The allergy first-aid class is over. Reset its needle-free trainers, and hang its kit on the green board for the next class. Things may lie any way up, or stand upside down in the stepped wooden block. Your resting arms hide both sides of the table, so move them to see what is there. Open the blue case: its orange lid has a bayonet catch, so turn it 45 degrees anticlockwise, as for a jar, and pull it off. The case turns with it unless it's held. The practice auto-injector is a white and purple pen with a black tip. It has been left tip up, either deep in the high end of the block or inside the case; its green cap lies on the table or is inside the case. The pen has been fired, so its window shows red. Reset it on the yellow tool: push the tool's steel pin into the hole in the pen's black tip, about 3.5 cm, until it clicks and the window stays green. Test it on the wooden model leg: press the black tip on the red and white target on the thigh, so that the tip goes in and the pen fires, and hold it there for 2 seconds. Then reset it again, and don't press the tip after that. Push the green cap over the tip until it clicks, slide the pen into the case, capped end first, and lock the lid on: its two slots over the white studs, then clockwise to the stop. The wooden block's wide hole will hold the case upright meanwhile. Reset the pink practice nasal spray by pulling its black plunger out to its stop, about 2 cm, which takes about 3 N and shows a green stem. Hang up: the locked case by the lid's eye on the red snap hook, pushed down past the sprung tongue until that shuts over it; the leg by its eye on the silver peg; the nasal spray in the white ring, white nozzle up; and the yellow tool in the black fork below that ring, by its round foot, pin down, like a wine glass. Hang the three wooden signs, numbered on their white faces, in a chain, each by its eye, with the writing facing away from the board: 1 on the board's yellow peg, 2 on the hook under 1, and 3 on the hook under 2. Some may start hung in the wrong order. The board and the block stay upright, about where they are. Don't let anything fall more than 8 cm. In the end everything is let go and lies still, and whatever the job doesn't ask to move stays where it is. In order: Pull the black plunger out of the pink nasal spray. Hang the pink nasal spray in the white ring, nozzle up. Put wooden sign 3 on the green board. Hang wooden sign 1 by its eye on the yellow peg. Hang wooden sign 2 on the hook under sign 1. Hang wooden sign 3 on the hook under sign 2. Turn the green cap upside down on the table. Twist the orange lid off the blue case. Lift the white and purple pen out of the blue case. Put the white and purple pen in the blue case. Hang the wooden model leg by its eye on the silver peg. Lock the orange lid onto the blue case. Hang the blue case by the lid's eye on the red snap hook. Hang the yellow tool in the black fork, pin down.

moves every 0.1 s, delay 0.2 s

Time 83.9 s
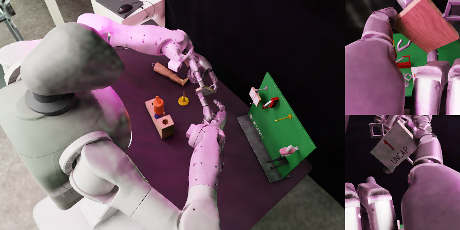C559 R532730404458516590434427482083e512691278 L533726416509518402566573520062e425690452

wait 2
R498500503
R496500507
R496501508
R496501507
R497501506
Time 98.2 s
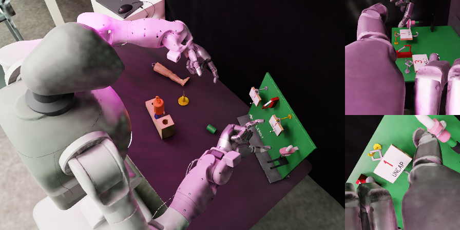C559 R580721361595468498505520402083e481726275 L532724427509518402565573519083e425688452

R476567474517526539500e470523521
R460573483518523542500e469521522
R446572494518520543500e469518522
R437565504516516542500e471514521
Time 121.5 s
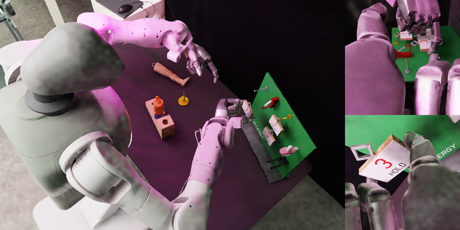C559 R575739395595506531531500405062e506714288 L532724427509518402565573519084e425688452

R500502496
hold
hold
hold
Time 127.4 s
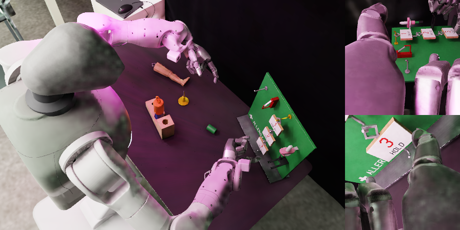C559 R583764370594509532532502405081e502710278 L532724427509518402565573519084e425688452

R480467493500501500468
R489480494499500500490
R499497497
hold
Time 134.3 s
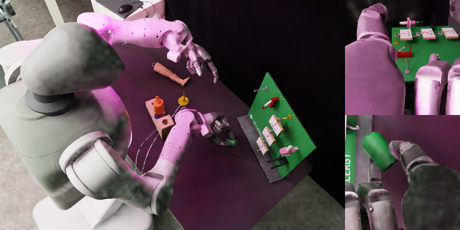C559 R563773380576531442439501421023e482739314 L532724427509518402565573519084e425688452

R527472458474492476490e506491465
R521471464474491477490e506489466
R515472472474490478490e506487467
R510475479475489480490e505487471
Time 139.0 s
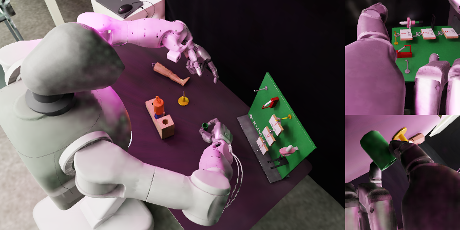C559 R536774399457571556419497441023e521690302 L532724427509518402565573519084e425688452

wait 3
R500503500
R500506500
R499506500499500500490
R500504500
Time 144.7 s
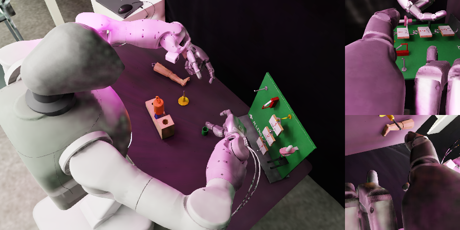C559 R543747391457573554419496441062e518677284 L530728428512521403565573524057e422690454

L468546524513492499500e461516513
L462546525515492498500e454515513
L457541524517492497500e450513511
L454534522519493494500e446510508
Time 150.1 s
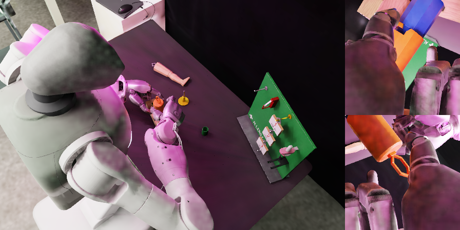C559 R487751411463571560415500447062e510708288 L480769420552570451569500573057e367707457

R499503503500500499496 L501503498500501500495
R499503503 L502503497500501501495
R498504503 L502503497
R498503502 L502503498
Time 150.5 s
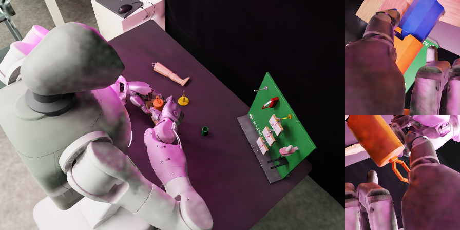C559 R487752412463571560415501447062e510709289 L481770419551571451569500572055e368709457

R499503502 L501503498
R499503502 L501503498
R499502502 L501503498
R499503502 L501503498
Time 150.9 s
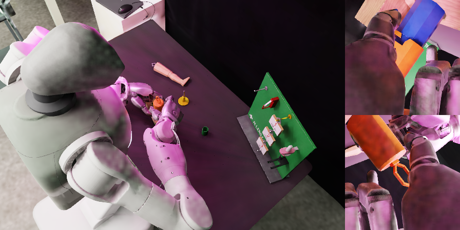C559 R486753413463571560415501447061e509711290 L482771418551571451570500572054e369710456

R499503502e495507500 L502503498
R499502502e495507500 L502502498
R498503502 L501502498500501500500
R498503502 L501503499
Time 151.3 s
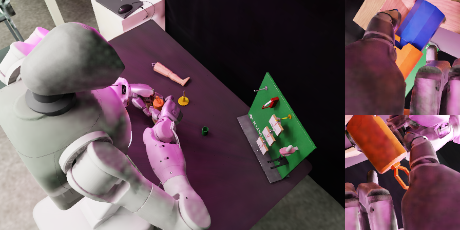C559 R486754414464571560415501447061e508712291 L483772418551571451570500572054e370711456

R498503502 L501503498
R499502502 L501503497
R500501501500500499460 L501502499500501500460
R500501500500500499460 L500500500500500500460
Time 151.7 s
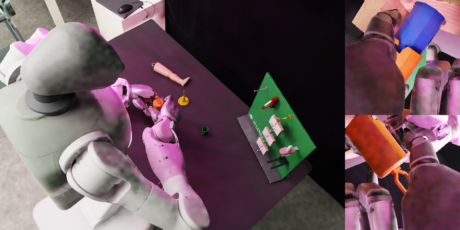C559 R485756415463571560415501447061e508714292 L484773417550571450570500571054e371711456

R500501500500500500461 L500500500500500500467
R500500500500500500460 L500500499500500499467
R500500499500500500460 L500500499500500500467
hold
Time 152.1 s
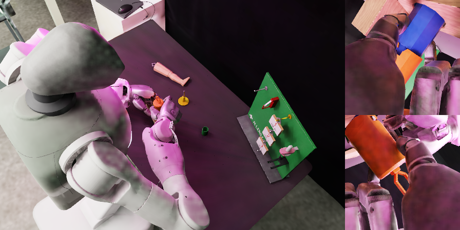C559 R485756415464571560415501447042e508714292 L484774417550571450570500571035e371711455

hold
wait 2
R500500500500494500490
R500500501500488500490
R501500501500486500490
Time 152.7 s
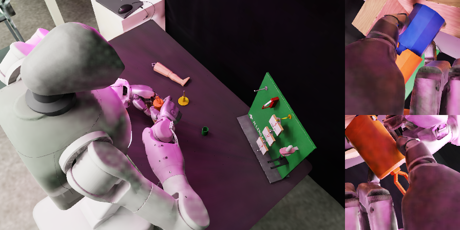C559 R485756415463571559416501445042e508713292 L484774417550571450570500571035e371711455

R501500501500486500490
R501500501500486500490
R501500501500486500490
R501500501500486500490
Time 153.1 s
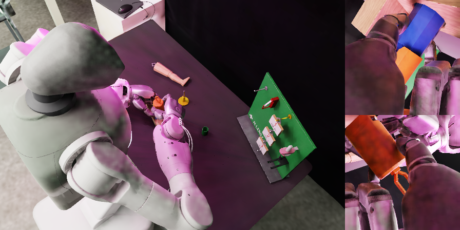C559 R485756415449571549432501427042e510710293 L484774417550571450570500571035e371711455

R500500501500486500490
R500500501499487500490
R500500501499487500490
R500500501500486499490
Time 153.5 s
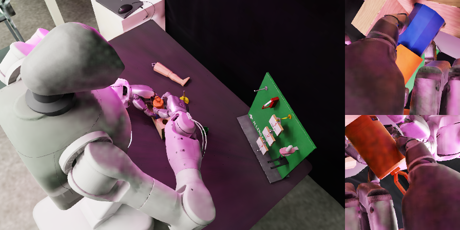C559 R486756415441571538447501415042e512709296 L484774417550571450570500571035e371711455

R499500501500486499490
R499500501500486500490
R499501502500486500490
R499498502500489500490
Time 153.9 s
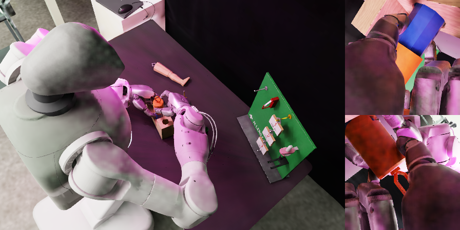C559 R486756416434572523468501405042e515708303 L484774417550571450570500571035e371711455

R499495501500492500490
R499490501500495500490
R499486501
R499480501
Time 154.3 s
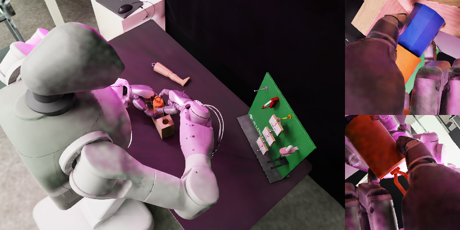C559 R486755416432572514480500402042e516707308 L484774417550571450570500571035e371711455

R499475501
R500471500
R500468500
R500482500
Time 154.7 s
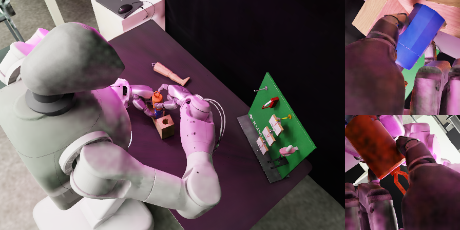C559 R485745416431572514481500402042e517705307 L484774417550571450570500571035e371711455

R501496500
hold
hold
hold
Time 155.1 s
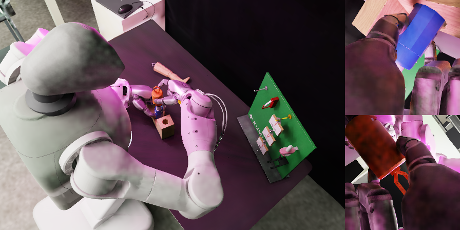C559 R486739416432572514481501402042e518702306 L484774417550571450570500571035e371711455

R499475500
R499452500
R501470500
R501494500
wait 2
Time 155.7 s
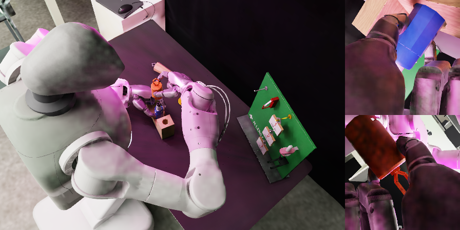C559 R485727416432572514481501402042e519699305 L484774417550571450570500571035e371711455

R509505500501504501490e498502495
R534518499502514505490e494507485
R565536493502525508490e489512473
R589553477501533508490e485512465
R602565454500537505490e482508460
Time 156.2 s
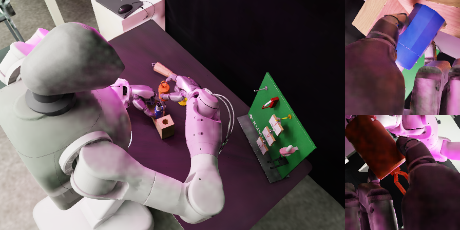C559 R497733416431568526466501406042e517701300 L484774417550571450570500571035e371711455

R602569432498537499490e481503460
R589562420495533495490e482498464
R567546425495526494490e486496472
R538526450496515496490e492496484
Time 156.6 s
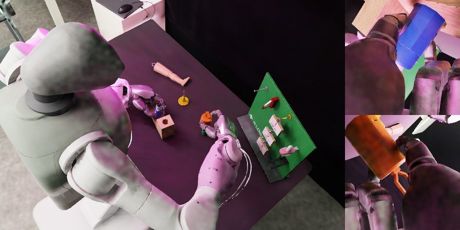C559 R540760393453566559421499438042e510704285 L484774417550571450570500571035e371711455

R513509481498505499490e497498494
R502501497
hold
hold
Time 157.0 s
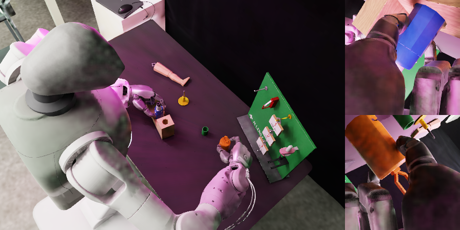C559 R554770376468571563411501454042e507703278 L484774417550571450570500571035e371711455

hold
R500503500 L500500500500500500525
R500507500 L500500500500500500525
R499509500 L497496503500500500520
R499509500 L495493505
R500507500 L495490506
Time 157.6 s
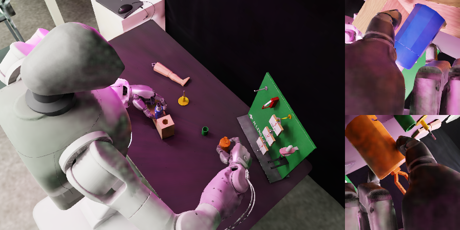C559 R554772376468571563411501454042e507704279 L483773417550571450570500571053e371711456

R500505501 L495489506
R500505501 L495489506
R499504500 L496489504
R499503500 L499490503500500500492
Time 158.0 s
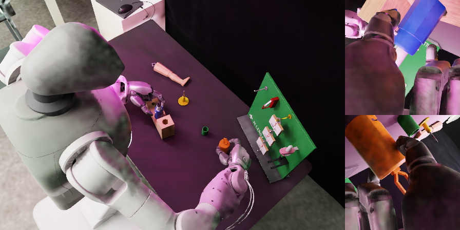C559 R554775376468571563411501454042e507705280 L481769419550571450570500571055e368708457

R500502500 L500490502500500500492
R500502500 L500490501
R500502500 L500491500
R499502500 L500492500
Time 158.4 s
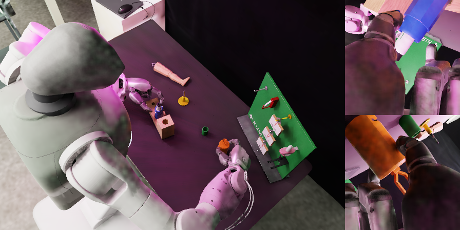C559 R554776376468571563411501455042e507706280 L480764420550571450571500571049e366705458

L500493501
L500494501
R500501500 L500495501500500500493
L500495501500500500493
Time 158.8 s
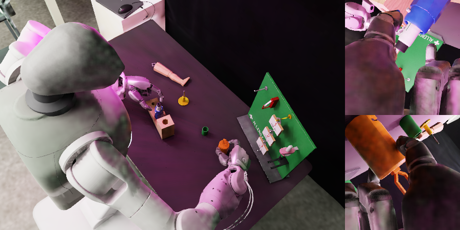C559 R554776376468571563411501455042e507706280 L480761420550571450571500571049e365704458

R500501500 L501495500
L501495500
L500496500
R500501500 L500496501
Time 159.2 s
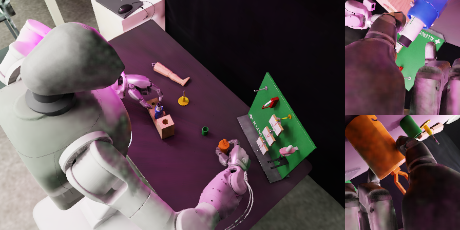C559 R554777376468571563411501454042e507706281 L480759420550571450571500571042e365703459

L500496501
L500497500
R500501500 L500497500
L500496501
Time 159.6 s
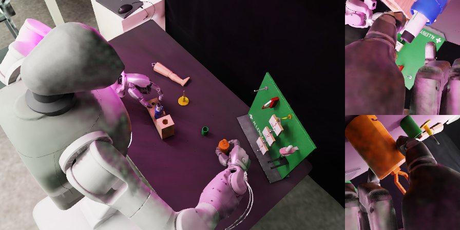C559 R554777376468571563411501454042e507706281 L480758420550571450571500571042e365702459

L500496501
R500501500 L500497500
L500497500
L501496501
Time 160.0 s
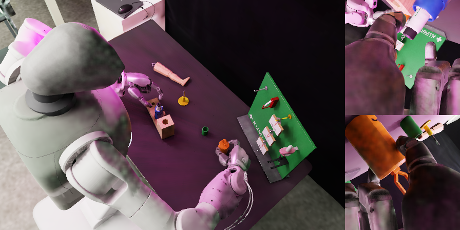C559 R554777376468571563411501454042e507707281 L480756420550571450571500571042e364702459

L501496501
L500498500
hold
hold
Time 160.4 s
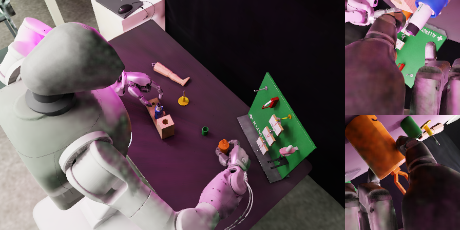C559 R554777376468571563411501454042e507707281 L481755420550571450571500571042e364702459

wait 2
R500501500500500500526 L503504497500499500495
R500501500500500500526 L505509494499499500495
R500500500500500500520 L506510493
L505508494
R502496496 L503505496
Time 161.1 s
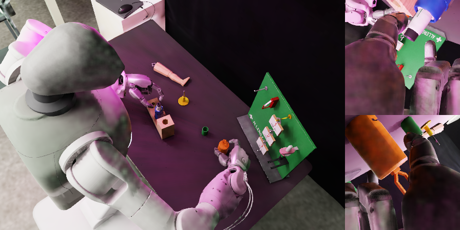C559 R554777376468571563411501454061e507707281 L482757419550570450570501571037e366703459

R504492492 L502503498
R505490491 L502502498
R504491492 L501502498
R504491492 L501502499
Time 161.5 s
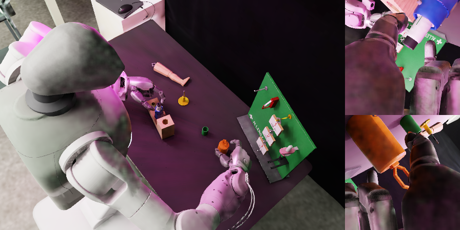C559 R555775374468571563411501454063e507705279 L483759417550570450570501571037e368705458

R504491492 L501502499
R504491491 L501502498
R504491492
R502495496 L500500500500500500463
